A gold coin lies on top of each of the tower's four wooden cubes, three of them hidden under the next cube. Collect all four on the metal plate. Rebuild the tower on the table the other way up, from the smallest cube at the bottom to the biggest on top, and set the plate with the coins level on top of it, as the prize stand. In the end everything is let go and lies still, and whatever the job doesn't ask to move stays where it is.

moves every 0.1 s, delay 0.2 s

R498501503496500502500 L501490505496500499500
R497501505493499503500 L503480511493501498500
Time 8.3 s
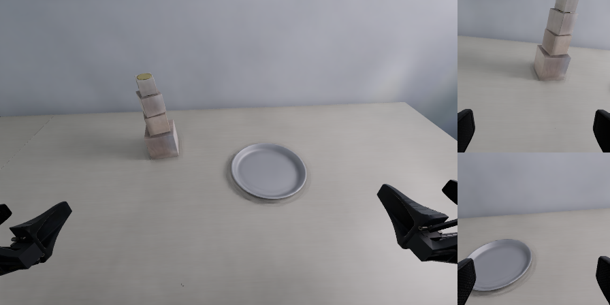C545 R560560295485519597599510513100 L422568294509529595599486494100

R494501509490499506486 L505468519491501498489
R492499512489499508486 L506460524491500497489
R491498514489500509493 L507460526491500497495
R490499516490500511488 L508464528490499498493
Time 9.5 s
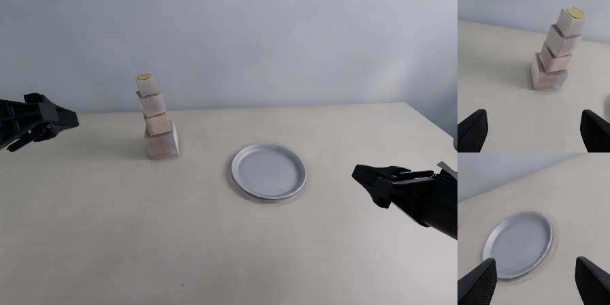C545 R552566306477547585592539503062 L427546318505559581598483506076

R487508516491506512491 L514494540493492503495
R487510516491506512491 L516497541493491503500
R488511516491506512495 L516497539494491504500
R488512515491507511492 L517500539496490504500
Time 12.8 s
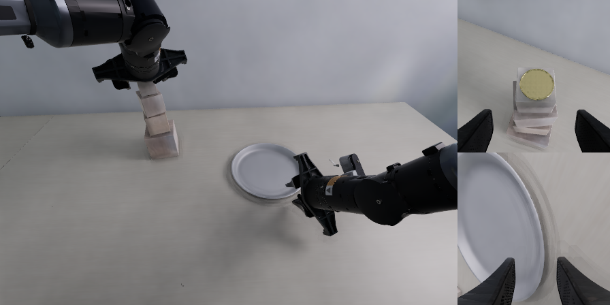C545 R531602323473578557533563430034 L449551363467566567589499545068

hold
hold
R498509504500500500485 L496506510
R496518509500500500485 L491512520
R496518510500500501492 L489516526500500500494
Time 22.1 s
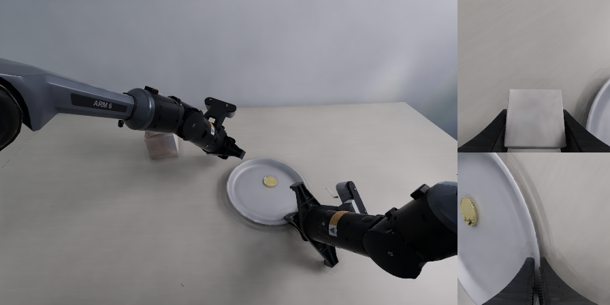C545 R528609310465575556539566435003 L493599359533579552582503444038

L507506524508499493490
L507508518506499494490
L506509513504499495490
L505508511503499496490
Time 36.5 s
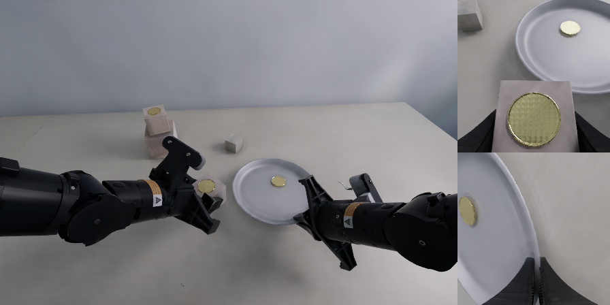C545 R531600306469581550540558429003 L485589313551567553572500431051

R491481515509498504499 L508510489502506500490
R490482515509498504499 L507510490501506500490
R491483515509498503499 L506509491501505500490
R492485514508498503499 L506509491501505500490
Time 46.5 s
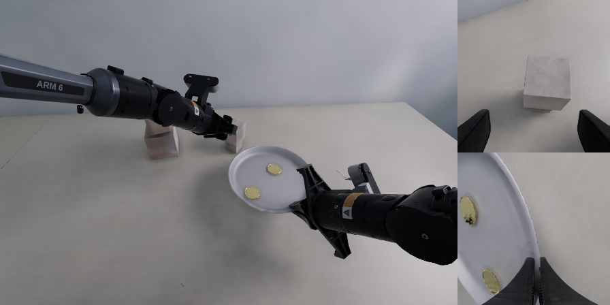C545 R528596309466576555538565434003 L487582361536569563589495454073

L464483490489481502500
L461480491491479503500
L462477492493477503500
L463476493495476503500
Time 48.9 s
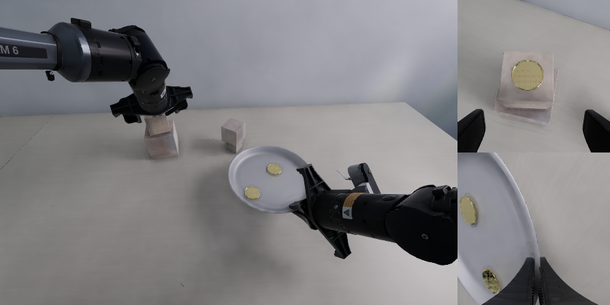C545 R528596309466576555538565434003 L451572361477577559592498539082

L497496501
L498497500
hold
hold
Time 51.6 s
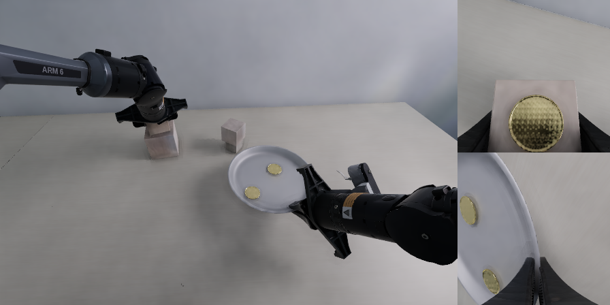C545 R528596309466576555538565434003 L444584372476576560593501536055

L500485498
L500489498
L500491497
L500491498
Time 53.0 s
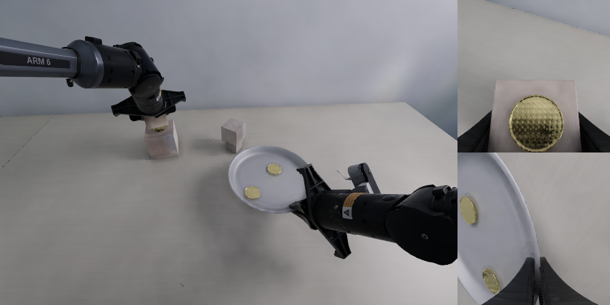C545 R528596309466576555538565434003 L444578371476576560593500536055

L527503470500525500490
L529502468500527500490
L530503466500527500490
L531505464501527500490
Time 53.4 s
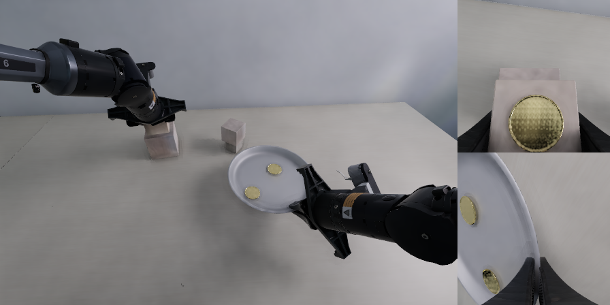C545 R528596309466576555538565434003 L450578362491577564599501512055

L532507463501526500490
L532509462501526499490
L524507473500519499490
L524509473500517498490
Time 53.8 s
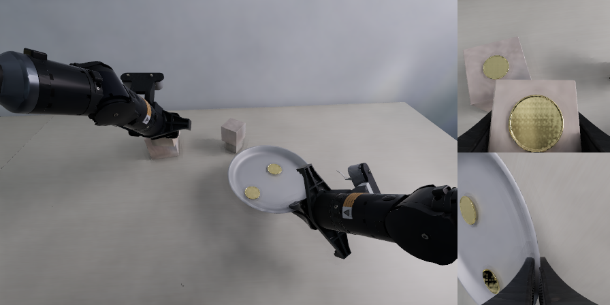C545 R528596309466576555538565434003 L457579351506576564599502488055

L525511470500518499490
L523511472500517499490
L524513470501517499490
L526514468501517498490
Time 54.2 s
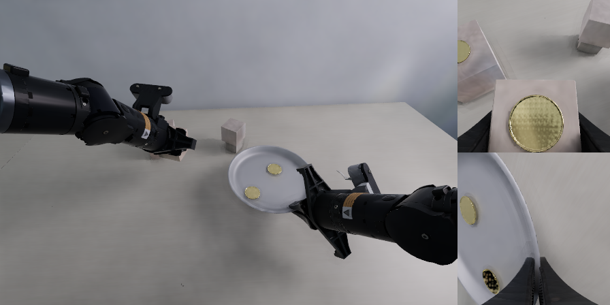C545 R528596309466576555538565434003 L463581342519577561595502469055

L525515469501516498490
L526515467501517499490
L527515466501517498490
L528516463500517498490
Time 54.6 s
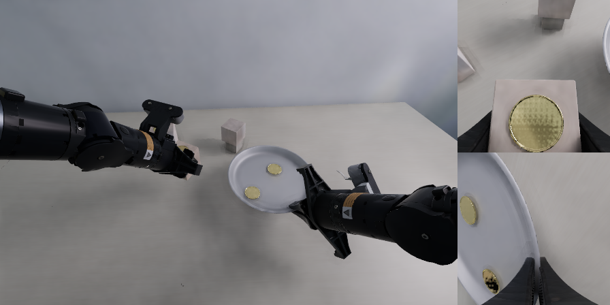C545 R528596309466576555538565434003 L471586331530577556587502450055

L521511474500512498490
L521511474500511498490
L523512471500511498490
L526515464500513498490
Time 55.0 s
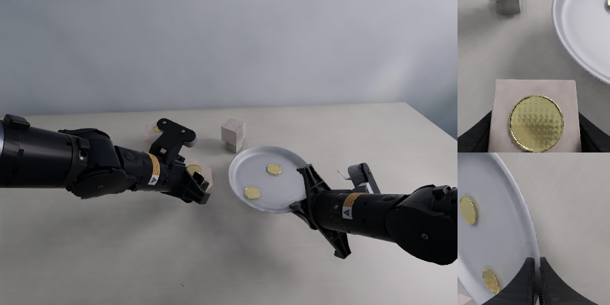C545 R528596309466576555538565434003 L477589323537577551579502439055

L520513471500510499490
L517511485495507504490
L516509496489504510490
L514507501484502515490
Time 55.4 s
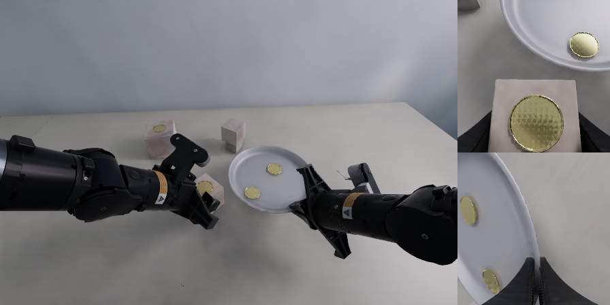C545 R528596309466576555539565434003 L483592314544577546571501429055

L511505500482502517490
L505504497481501518490
L499503496481501519490
L497502496481501520490
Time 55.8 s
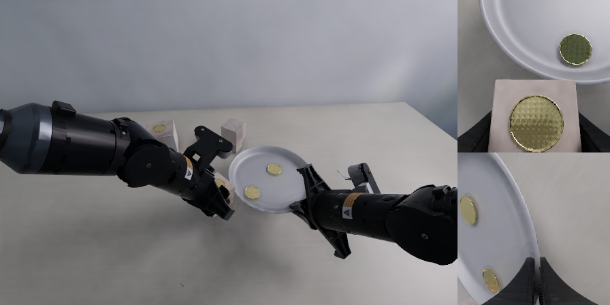C545 R528596309466576555539565434003 L488591315531590530569501428055

L497501495481500520490
L496489495485499516490
L495478494488499512490
L494466508497497502490
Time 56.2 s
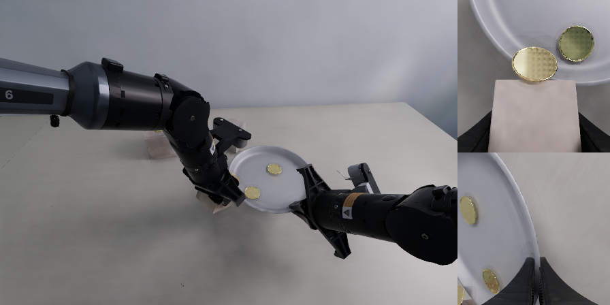C545 R528596309466576555539565434003 L489589315514598514569501427055

L494459522504494495490
L495472535508492492490
L496483543509491492490
L498495546509492493490
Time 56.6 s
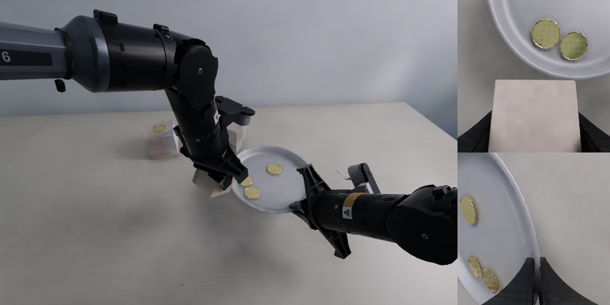C545 R528596309466576555539565434003 L488578319512599512571500429055

L501500536507494494490
L502504537508495495490
L501504541509494494490
L501503548510494493490
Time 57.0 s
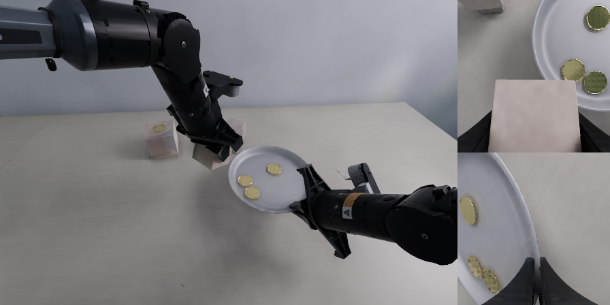C545 R528596309466576555539565434003 L487573330518596522576501435055

L501503539508495495490
L503503539509496495490
L505503542510496494490
L507503548512495493490
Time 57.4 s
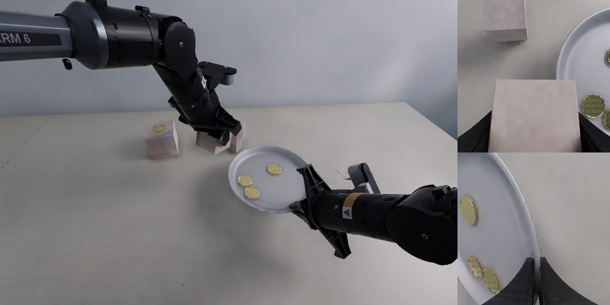C545 R528596309466576555539565434003 L487574343522592531580501440055

L504503539509496494490
L510504538510497494490
L514504537510498493490
L517504537511499493490
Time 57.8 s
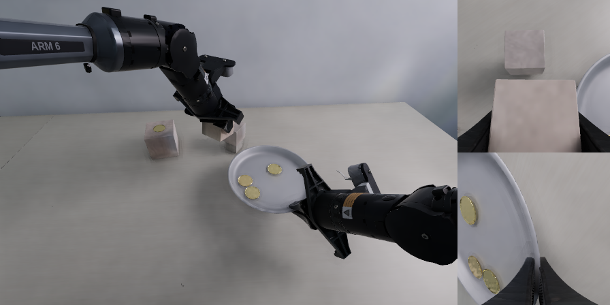C545 R528596309466576555539565434003 L489574354526588540582501443055

L515504533510499494490
L510503525507499495490
L508506520506499496490
L506508518505499497490
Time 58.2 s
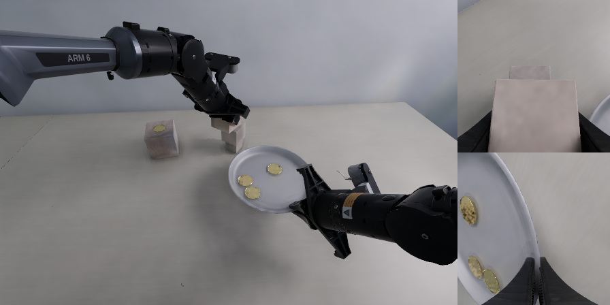C545 R528596309466576555539565434003 L494576363531582548583501444055

L506509516505499497490
L506509514504499497490
L505507513504499497490
L505506513504499497490
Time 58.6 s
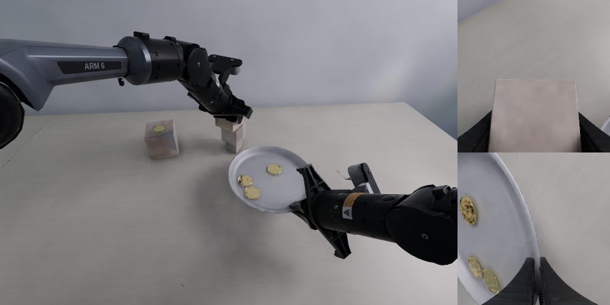C545 R528596309466576555539565434003 L496578367533580551583501444055

L505506513504499497490
L505506513504499497490
L504505511503499497490
L502503509502499498490
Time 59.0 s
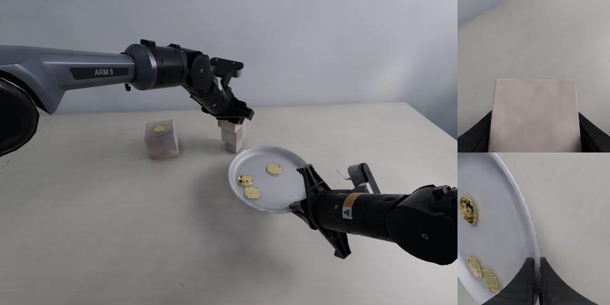C545 R528596309466576555539565434003 L497580369534578552583501445055

L501501507
L501500506
L500501505
L500502505
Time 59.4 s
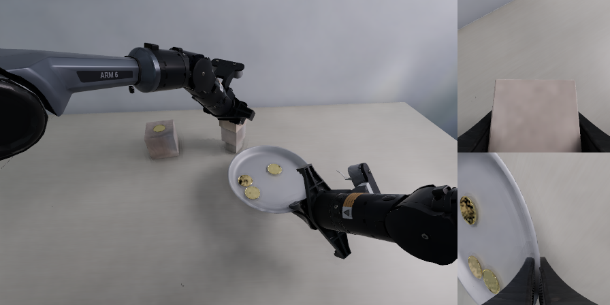C545 R528596309466576555539565434003 L498580370534577553583501445055

L500502505
L500501503
hold
hold
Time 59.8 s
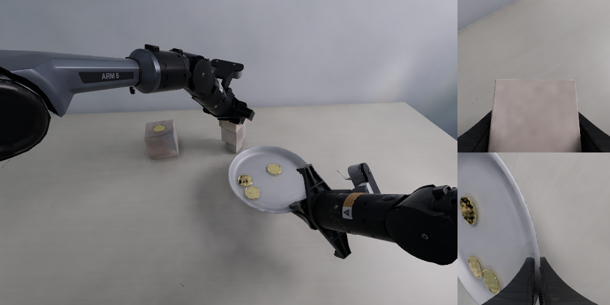C545 R528596309466576555539565434003 L498581371534577554583501445055

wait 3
L500503500
L500505500
L500505500
L499506499
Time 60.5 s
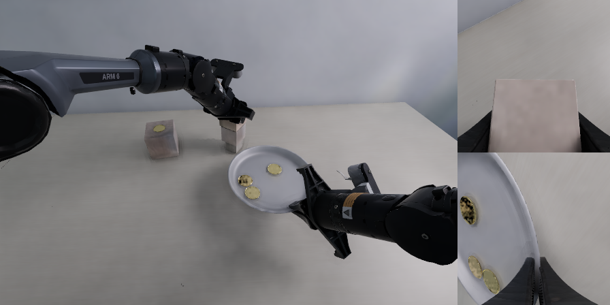C545 R528596309466576555539565434003 L498581372535576555584501445055

L499506498499500500523
L499506498499500501523
L499506498499500501519
L498507497
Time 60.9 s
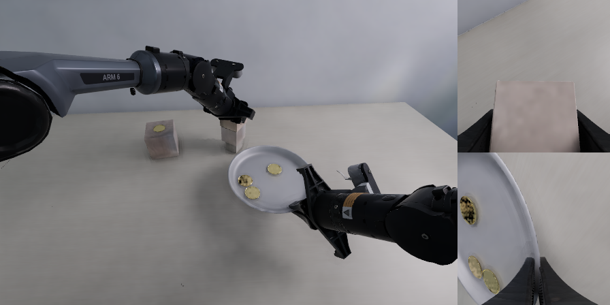C545 R528596309466576555539565434003 L498581372536575555584501445066

L498507497
L499505498
L499503499
L499503499
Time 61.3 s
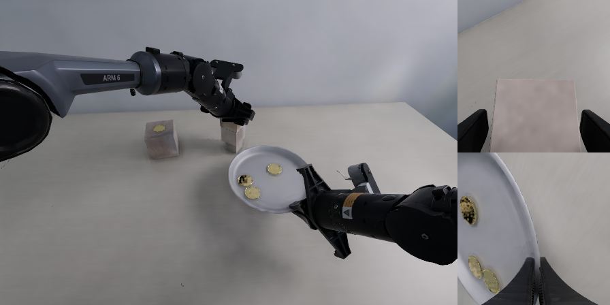C545 R528596309466576555539565434003 L498581372535576555584500445077

L499502499
L500502499
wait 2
L495492492
L491482485
L480470475500498500500
L472459469500496500500
L464472472498490501506
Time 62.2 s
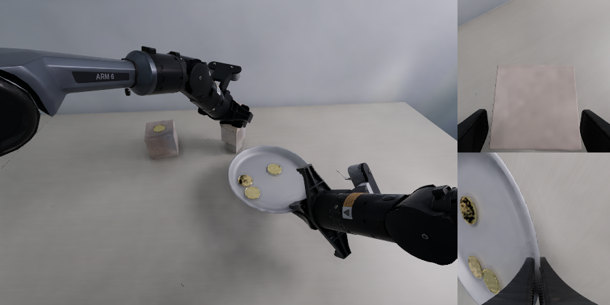C545 R528596309466576555539565434003 L496580368535577554584500446077

L460489479496485502506
L467501488496486502500
L465508490496484502505
L462509490497482502505
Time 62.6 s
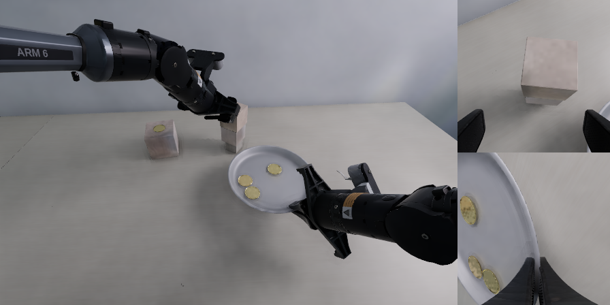C545 R528596309466576555539565434003 L486572360528578556589500455082

L470504492498485502500
L468504492499485502505
L464505491499483502505
L470504492500485501500
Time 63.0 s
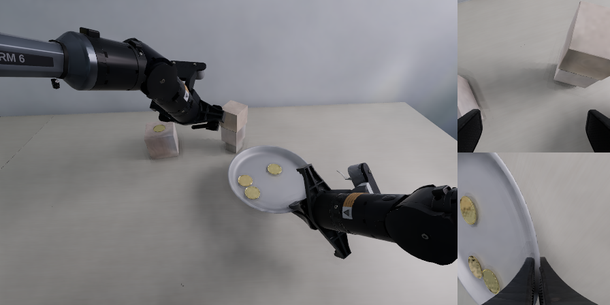C545 R528596309466576555539565434003 L476576357516581556596501471088

L466506492500484501505
L463507492501483502505
L468505493501485501500
L469504499503486501500
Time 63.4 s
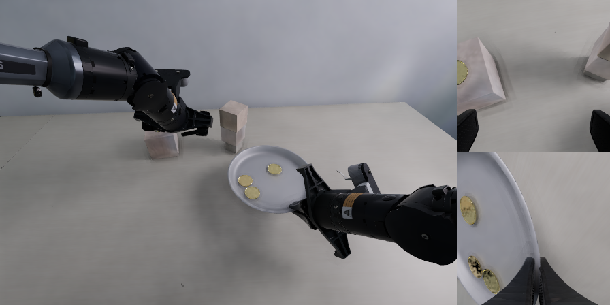C545 R528596309466576555539565434003 L466579354505582557599502488095

L472504503504487500500
L473504505504487500500
L478502505504490499500
L484501507504493499500
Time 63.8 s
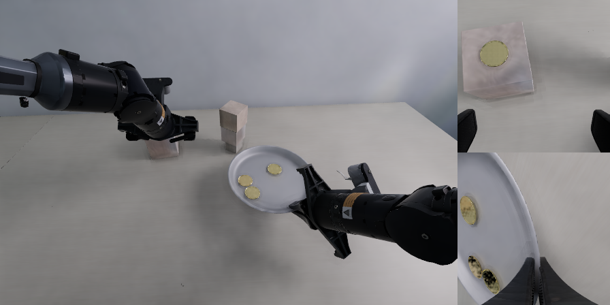C545 R528596309466576555539565434003 L455583353493581559600504506096

L488501507504495499500
L491501508504496499500
L492502507503496499500
L492503507502497499500
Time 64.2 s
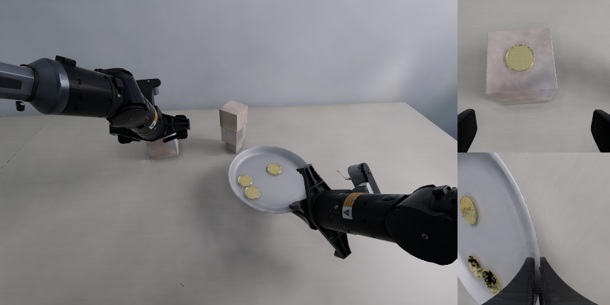C545 R528596309466576555539565434003 L451583355490578561599502513096

L492504506502497499500
L492504506502497499500
L494504504
L497503503
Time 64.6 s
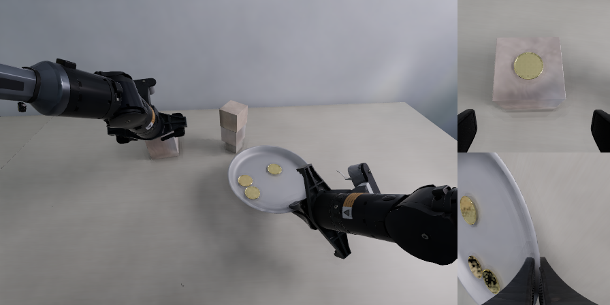C545 R528596309466576555539565434003 L448584357489577563598500518096

L499502501
hold
hold
hold
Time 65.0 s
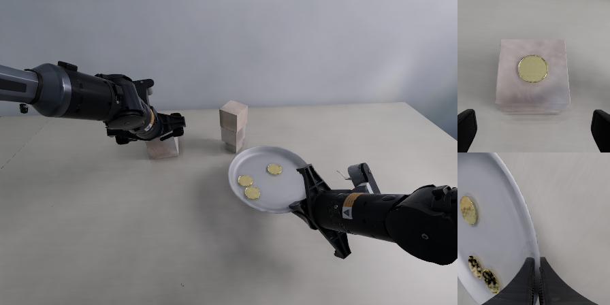C545 R528596309466576555539565434003 L448584357488576563598499519096

L498510509
L496519517500499501500
L494526526
L495525531
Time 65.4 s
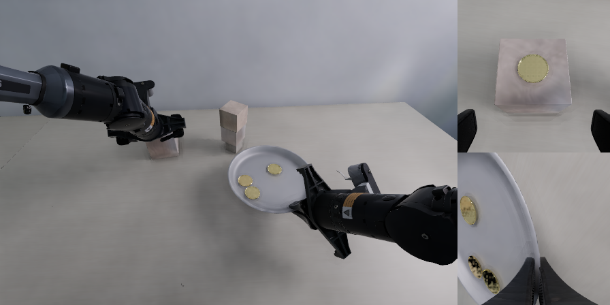C545 R528596309466576555539565434003 L447588359487577563598501519096

L497516526
L498512523
L499510521
L499509520
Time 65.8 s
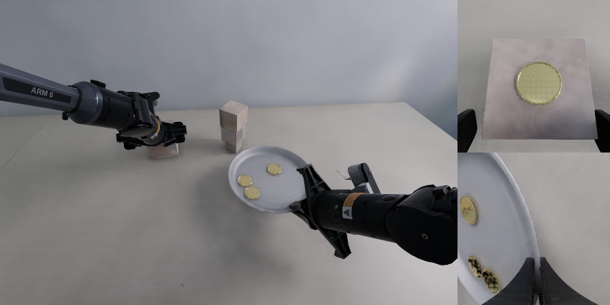C545 R528596309466576555539565434003 L445596365486577562598502520096

L499504515
L500500510
L500497508
L501496506502499499460
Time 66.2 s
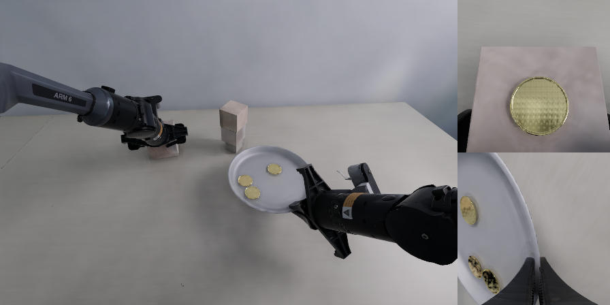C545 R528596309466576555539565434003 L445601370487577562598501519096

L501496506502499499460
L501495505501499499460
L500495504501500500460
L501495504501500500460
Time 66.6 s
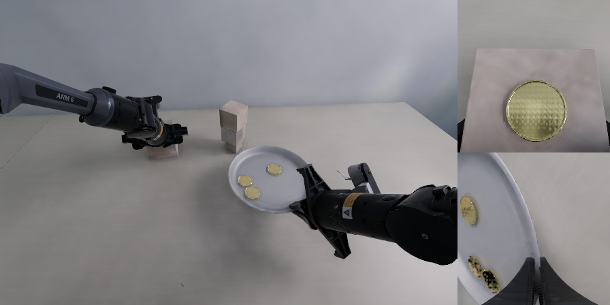C545 R528596309466576555539565434003 L445601370487577562598501520079

L500495504501500500460
L501490503
L501484502502500499490
L501480501
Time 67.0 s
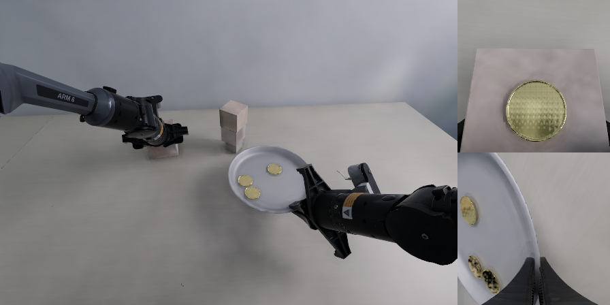C545 R528596309466576555539565434003 L445601371487577562598501519079

L501476501
L501477501
L500480502
L500483503
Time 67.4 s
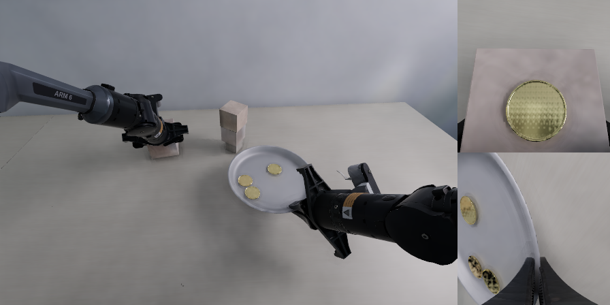C545 R528596309466576555539565434003 L445599370488578561598500519079

L500484503
L501484503503499500490
L500484503503499500490
L501486503
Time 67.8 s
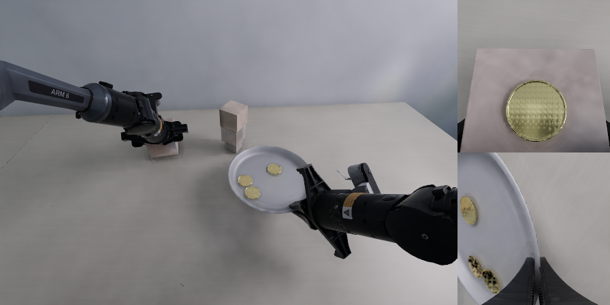C545 R528596309466576555539565434003 L445599370488578561598500519079

L501491502
L501496501
hold
hold
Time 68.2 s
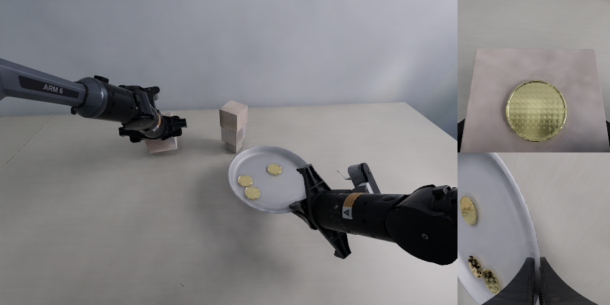C545 R528596309466576555539565434003 L445595371487576563598500520079

hold
L502500497500504500490
L505500494500507500490
L509501487500513500490
L514503481500519500490
L518503476500524501490
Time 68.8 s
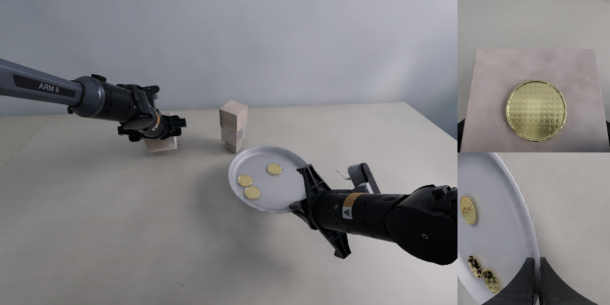C545 R528596309466576555539565434003 L445594370489576564598500517079

L519503473500526501490
L522502469500526501490
L524502465500527500490
L525502462500525500490
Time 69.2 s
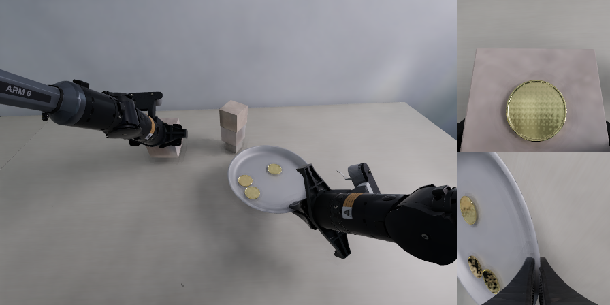C545 R528595309466576555539565434003 L450594363503576564600501494079

L527502460500523499490
L524502464500519499490
L527503462500518499490
L528504460500518499490
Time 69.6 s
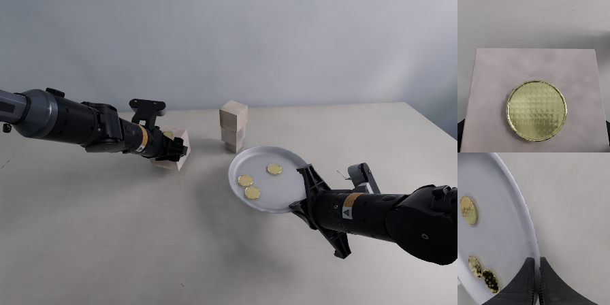C545 R528595309466576555539565434003 L455593352518576562596501471079

L529505457500518499490
L522505467500513499490
L522505467499511498490
L523505464500511497490
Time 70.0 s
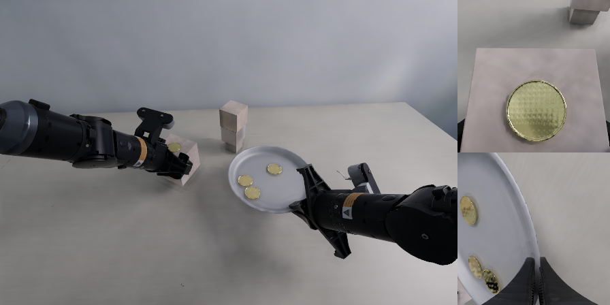C545 R528595309466576555539565434003 L462593340528577558589503454079

L526505458500513497490
L521505468500511497490
L521504469500510497490
L522503466500510497490
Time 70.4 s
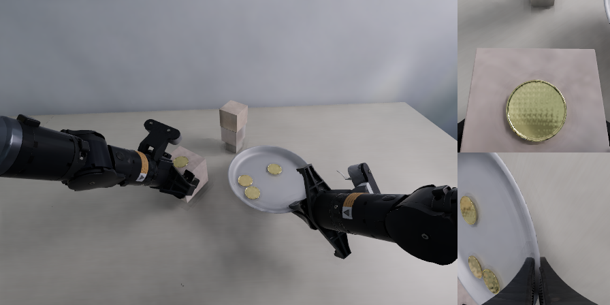C545 R528595309466576555539565434003 L468594329534577553582502443079

L526503460500512497490
L520502469500509497490
L521502471500509497490
L524502468500510497490
